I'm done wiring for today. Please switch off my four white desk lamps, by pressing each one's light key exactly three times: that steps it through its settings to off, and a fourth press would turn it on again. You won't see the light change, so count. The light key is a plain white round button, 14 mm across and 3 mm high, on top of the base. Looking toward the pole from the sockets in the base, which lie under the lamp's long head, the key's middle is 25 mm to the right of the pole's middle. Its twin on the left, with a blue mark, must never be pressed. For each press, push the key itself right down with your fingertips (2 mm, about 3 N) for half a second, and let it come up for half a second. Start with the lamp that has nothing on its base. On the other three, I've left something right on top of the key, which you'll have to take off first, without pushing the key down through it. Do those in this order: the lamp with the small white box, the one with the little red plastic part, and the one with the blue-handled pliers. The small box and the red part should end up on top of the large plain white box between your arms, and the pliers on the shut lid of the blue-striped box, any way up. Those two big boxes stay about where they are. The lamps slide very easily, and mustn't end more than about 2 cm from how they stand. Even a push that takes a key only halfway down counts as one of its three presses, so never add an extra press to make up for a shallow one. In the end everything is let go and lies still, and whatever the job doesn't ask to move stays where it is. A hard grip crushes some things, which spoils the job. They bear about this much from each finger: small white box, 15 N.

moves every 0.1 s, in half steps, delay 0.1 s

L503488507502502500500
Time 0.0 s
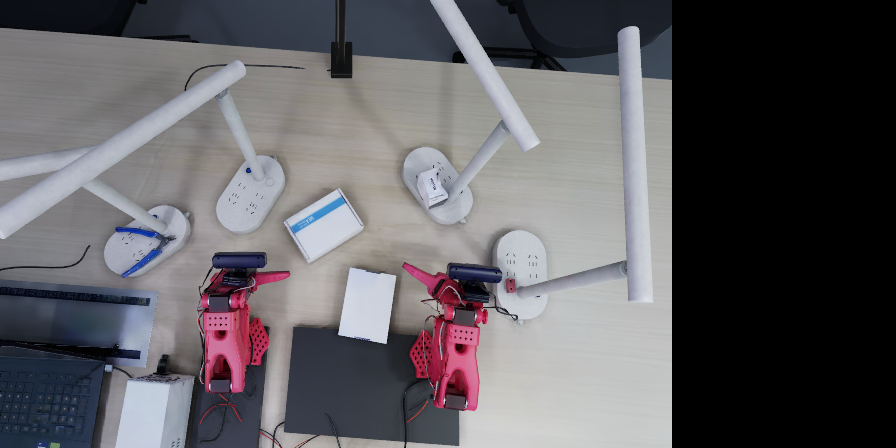C575 R550713280507588547588517456115 L452711284497589545401502490116

L504478513502504500500
L508472534508506502481
L511476551512510500481
L515486562512512500467
L518492567514512501478
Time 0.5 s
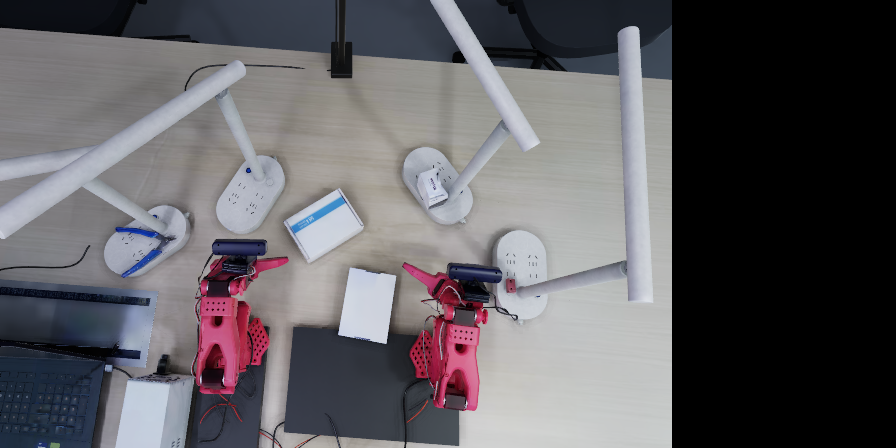C575 R550713280507588547588517456115 L454707291498588548400501495096

L522496567514514501467
L523496570514514501478
L525496570514512501467
L527496570515512499477
L530498569515512499467
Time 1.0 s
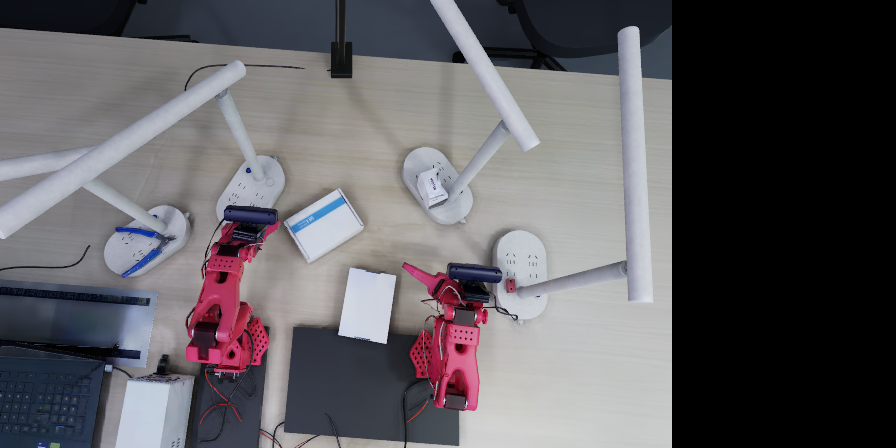C575 R550713280507588547588517456115 L459707310504582558400500508042

L530496569515510499477
L531502569515510499473
L533510572515510499484
L524514554509506498486
L516512536506502499495
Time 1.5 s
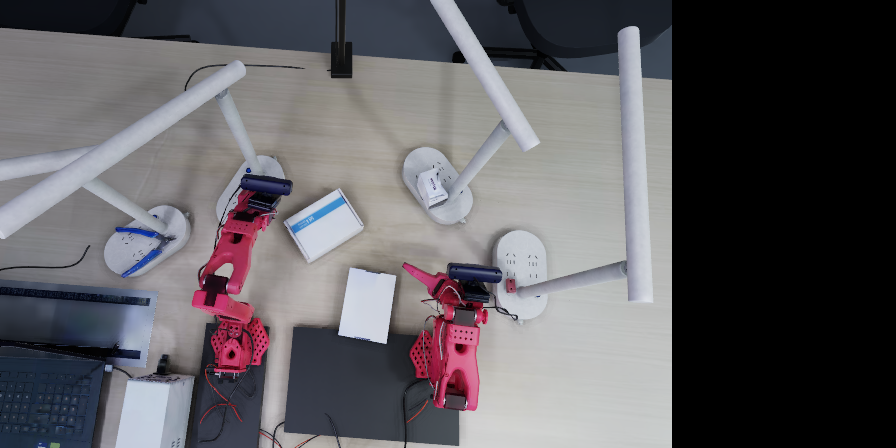C575 R550713280507588547588517456115 L465708326509576564401499515002

L509506518
L507500507
L506498503
L504500501
L504500499
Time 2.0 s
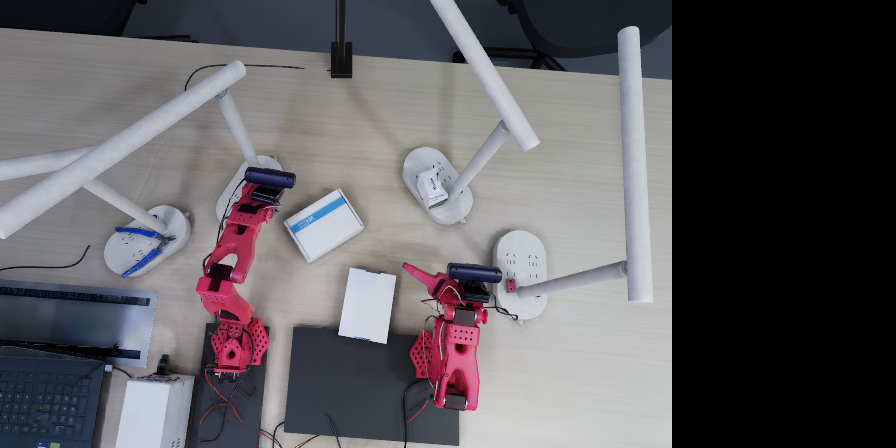C575 R550713280507588547588517456115 L466709329509575566401499516000

L504500501
hold
hold
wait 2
L497510504500498498500
L497518507500496498500
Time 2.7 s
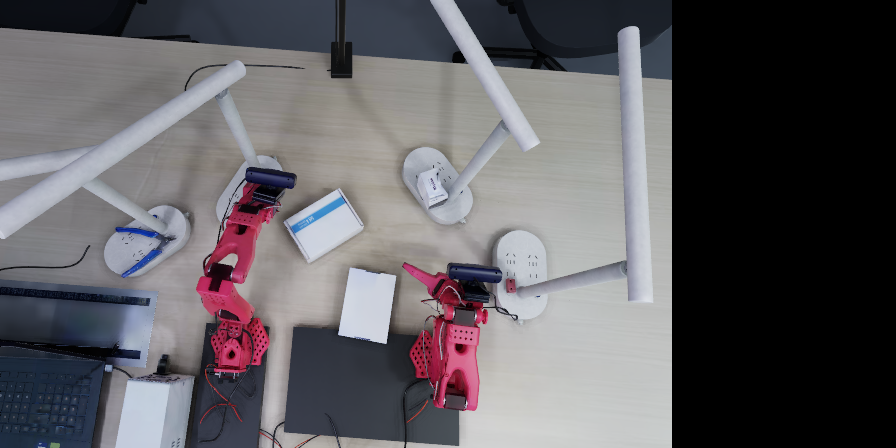C575 R550713280507588547588517456115 L467710329510574566401499516000

L494526497494496499500
L494524489490498500500
L491538474481498502500
L489552463471498505500
L490544469475498503500
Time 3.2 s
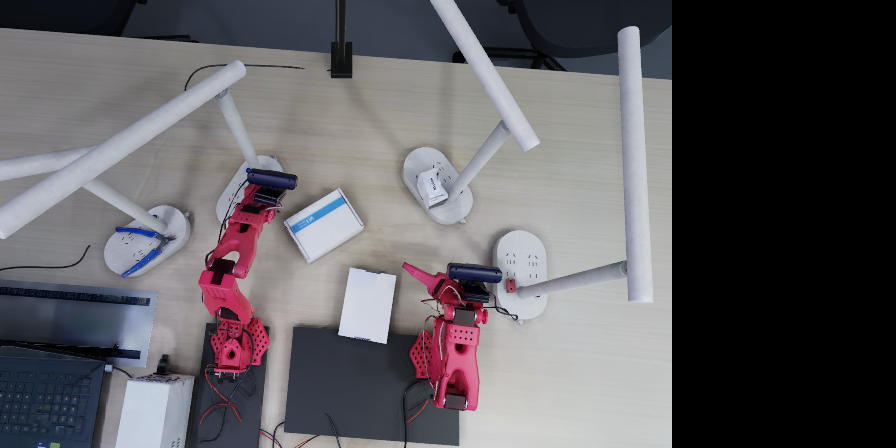C575 R550713280507588547588517456115 L467713330510575566401499516000

L492534476481498502500
L492532476483498503500
L492532476483498503500
L490532476481498502500
L492532476481498502500
L494526480485498501500
L493522482487498502500
L500476508506500499500
L506428534525500495500
L505440527521500496500
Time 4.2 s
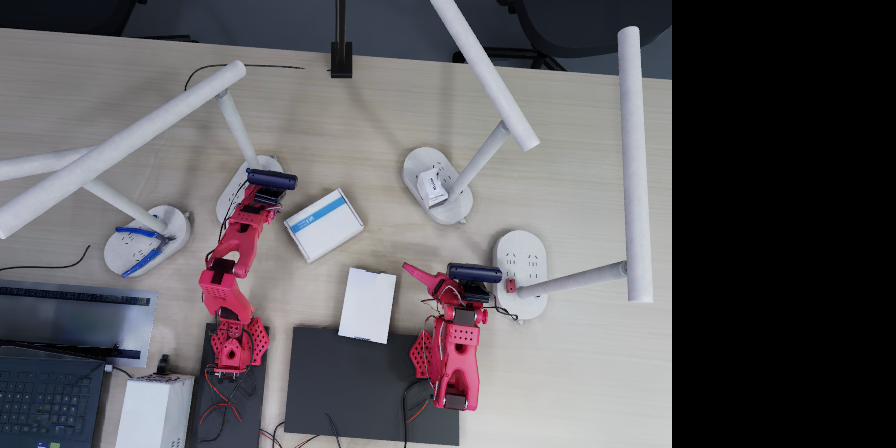C575 R550713280507588547588517456115 L467713329509576564401499516000

L503456525519500498500
L503460525519500496500
L503458525519500496500
L505458525521500496500
L505458525521500496500
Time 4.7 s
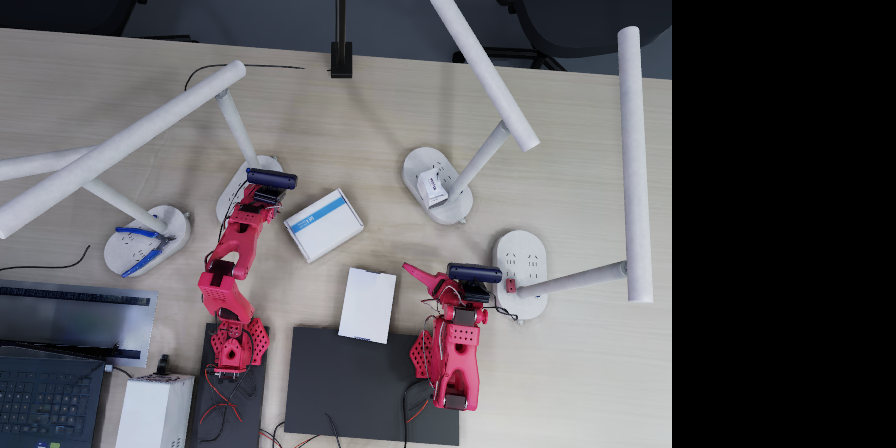C575 R550713280507588547588517456115 L466713328509578562401499516000

L502466519517500497500
L502476513511500498500
L502492511509500498500
L501510506
L499524496498500502500
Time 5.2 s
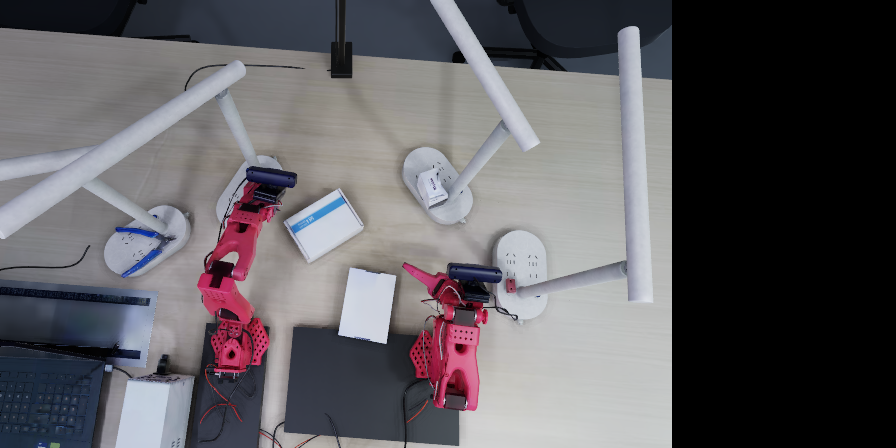C575 R550713280507588547588517456115 L467710330510574567401499516000

L497530485489500502500
L495540473481500502500
L493552462473500505500
L494544466477500504500
L495534475483500503500
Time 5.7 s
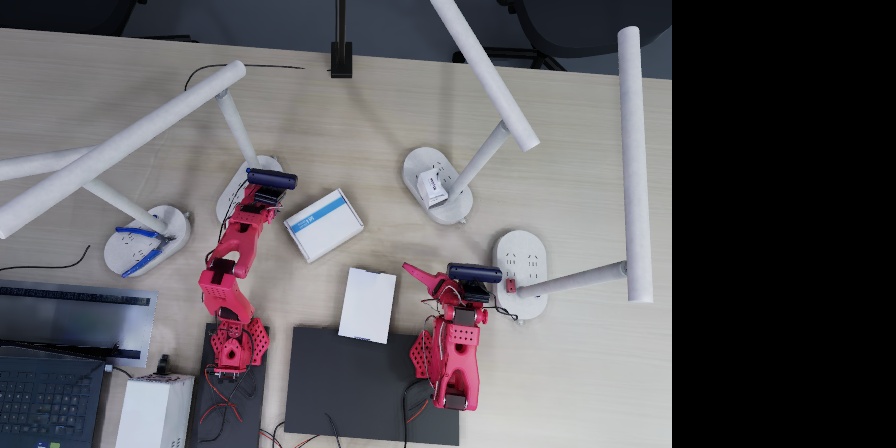C575 R550713280507588547588517456115 L467713329510575565401499516000

L496532477483500503500
L496532477483500503500
L496532477483500503500
L494532477483500503500
L496526479485500503500
L498522481487500502500
L502476509506500499500
L506430534525500497500
L505440527521500496500
L504454523519500498500
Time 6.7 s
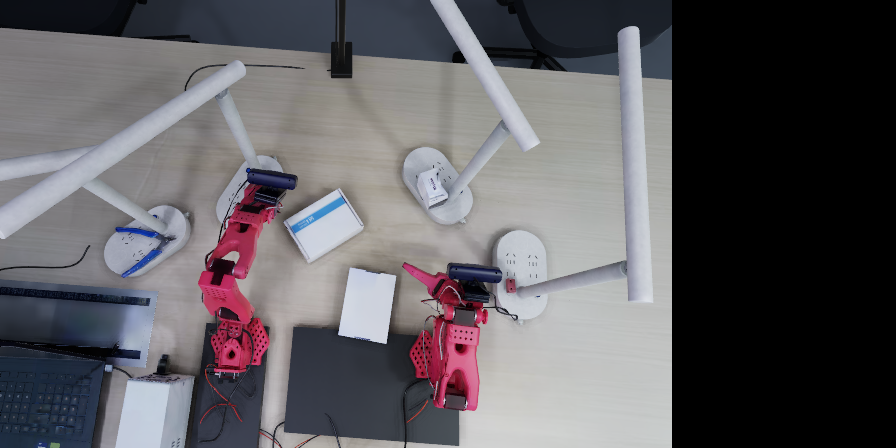C575 R550713280507588547588517456115 L466713328509577563401499516000

L504460523519500498500
L504460523519500496500
L503458525519500496500
L504458523519500498500
L504466519515500497500
L503476515513500498500
L502494509508500500500
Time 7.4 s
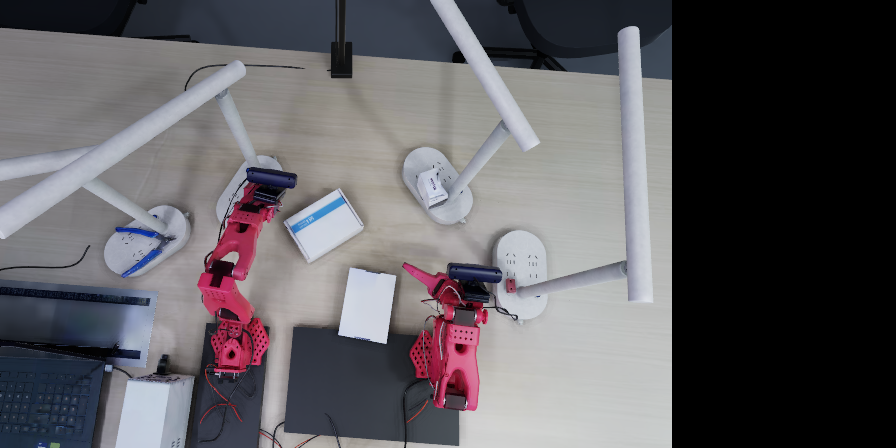C575 R550713280507588547588517456115 L467711329510576564401499516000

L501510506
L499522496498500500500
L496528487491500502500
L495538475483500503500
L495552464473500505500
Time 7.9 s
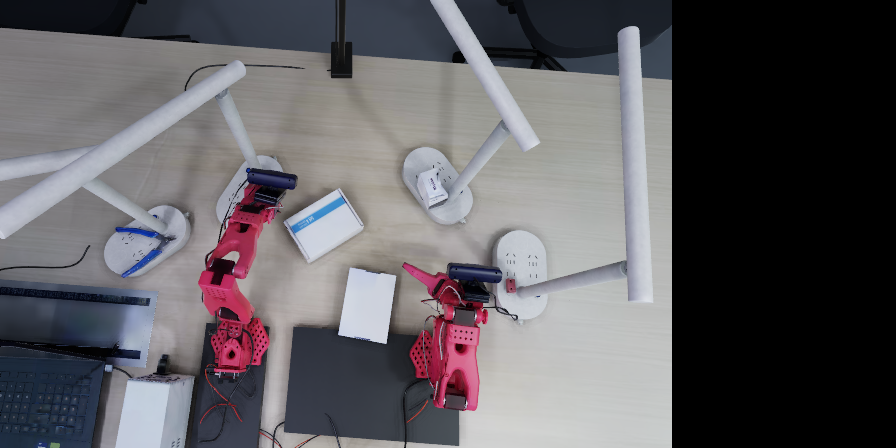C575 R550713280507588547588517456115 L467713329510576565401499516000

L496544469477500504500
L496534477483500503500
L496530479485500503500
L496530479485500503500
L496532479483500503500
L496532479483500503500
L496526481487500502500
L497522483489500502500
L502474509506500499500
L506424534525500495500
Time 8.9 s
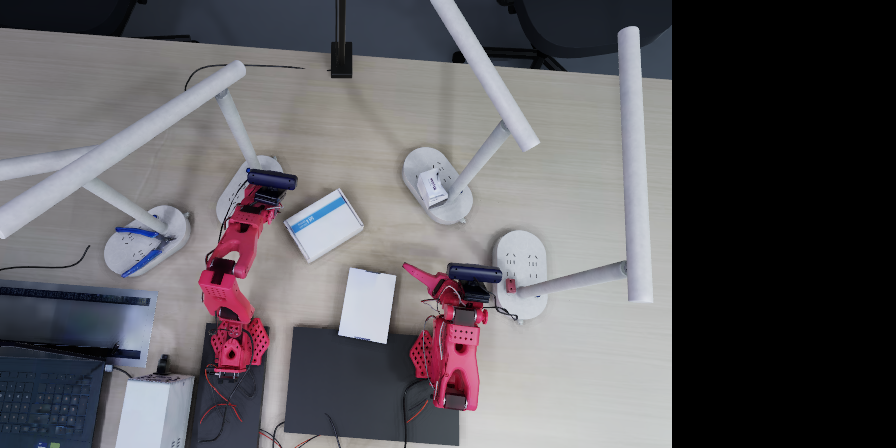C575 R550713280507588547588517456115 L467713329510576565401499516000

L505436529523500496500
L505452525521500496500
L505456525521500496500
L506456523521500496500
L503456525521500496500
L503456525521500496500
L504466519515500497500
L503474515511500498500
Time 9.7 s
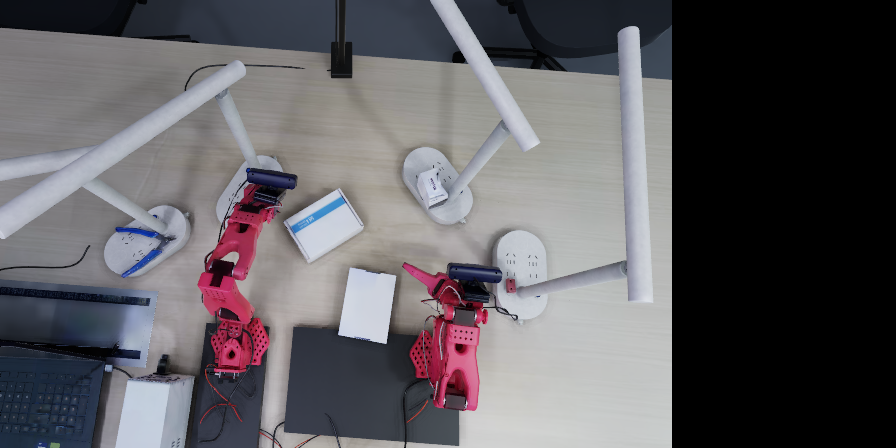C575 R550713280507588547588517456115 L467711329509576564401499516000

L500484508508500500500
L501492504
L500496502
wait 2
R499484506501504504500 L497488485498500502514
R498470512503510507500 L494478470496500501506
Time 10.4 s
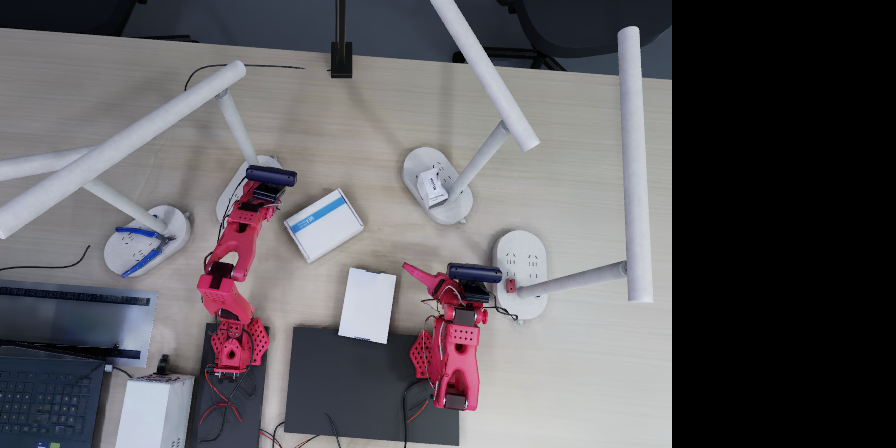C575 R550713279507589545588516455115 L467707330510573567401499516002

R492460531504526519495 L485476432479498504515
R487458546505542529495 L476476402464498507510
R479468557503550535490 L476474392460498509526
R476476561503554539493 L474480389456498508520
R472482562501556539489 L481486421468498506518
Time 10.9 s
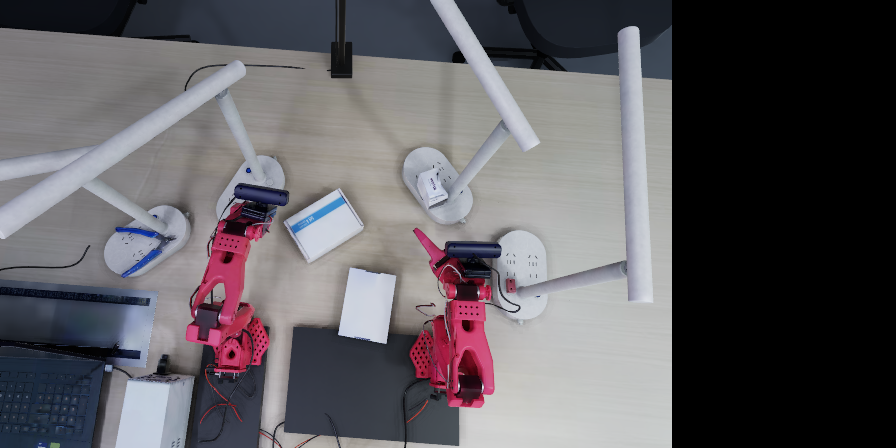C575 R547705290501590545556536426106 L463700307506589544401498516032

R470484561501558539493 L487492451479498504508
R468486561497560538490 L492498476489498502500
R468486561495562538493 L495500493
R469486563495568538489 L496502497
R471488564493574537492 L496502497
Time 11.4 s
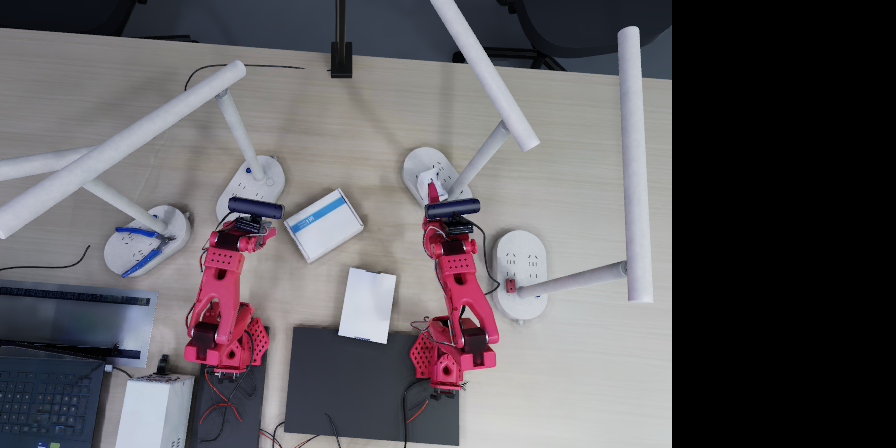C575 R540701306495590544490543410092 L461698301504593537401498516039

R477492567489580537488 L496502497
R481494568487584536492 L496502499
R495498566490586533489
R508502567490588529493
R517506548494566519494
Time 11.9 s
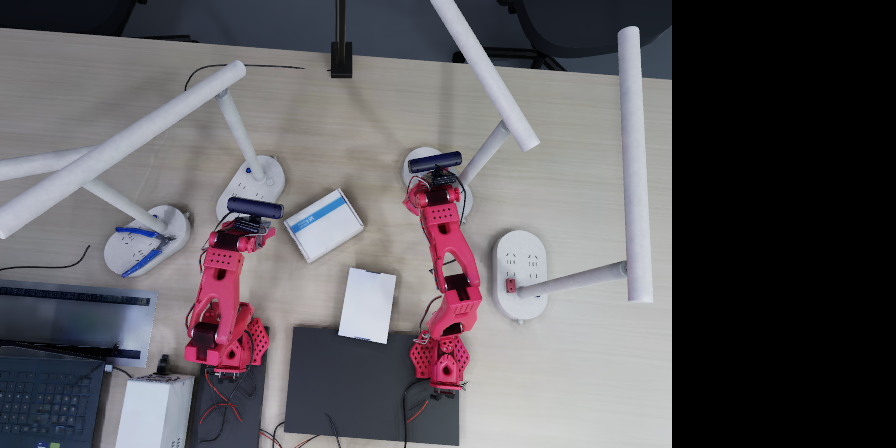C575 R537701322496593536422519440077 L461698301504593537401498515039

R520510534497550514500
R515506517501524506500
R505498505502508502500
hold
hold
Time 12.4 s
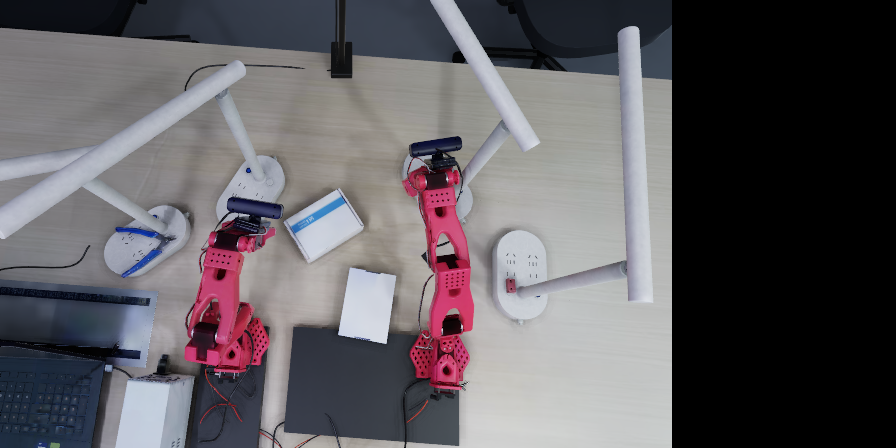C575 R538703326497593535410513458075 L461698301504593537401498515039

hold
R511504498498504500495
R519508498494506499495
R519512496492508498489
R513512494494506499492
R511504498498504500489
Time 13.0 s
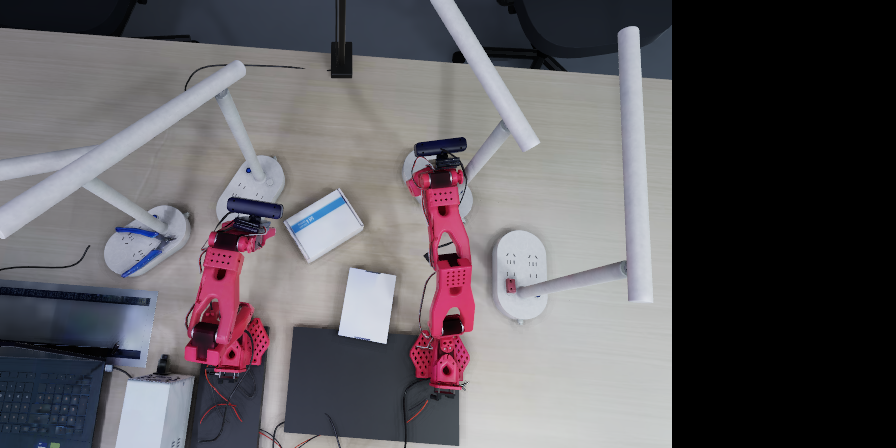C575 R541704325499595532409512460064 L461698301504593537401498515039

R513500498498504500489
R510498502500504500489
R506498501500502500489
R502498500500502500489
R502502498498502500489
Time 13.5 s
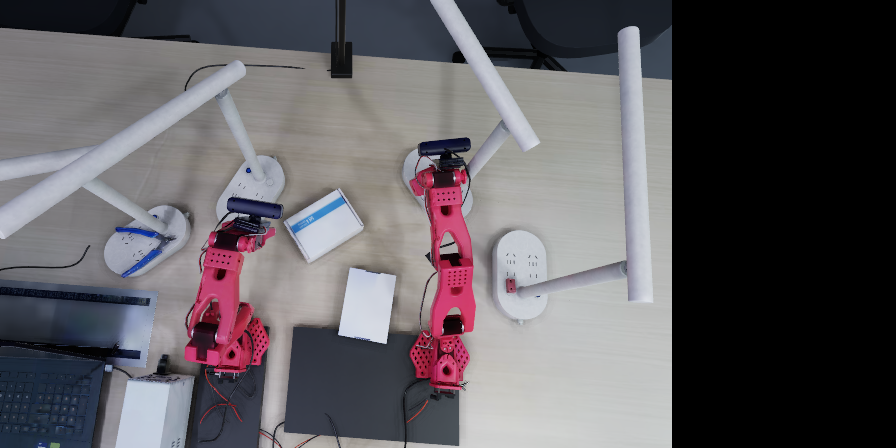C575 R542704325499595532408512462049 L461698301504593537401498515039

R502500500500500500489
R502500500500500500489
R502500500500500500489
R502502500500500500489
R500502500500500500489
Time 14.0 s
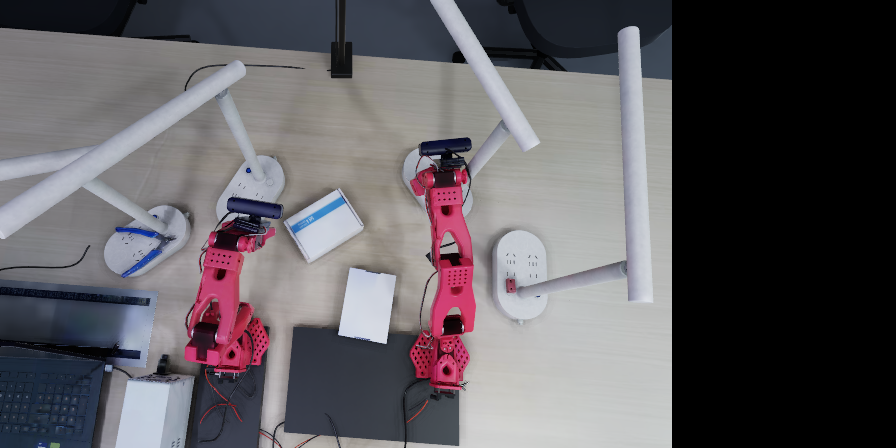C575 R543704325500595532408512462030 L461698301504593537401498515039

R498502500500500500490
R498502500500500500491
R498500500500500500495
R494492501502498500495
R485486501506494501495
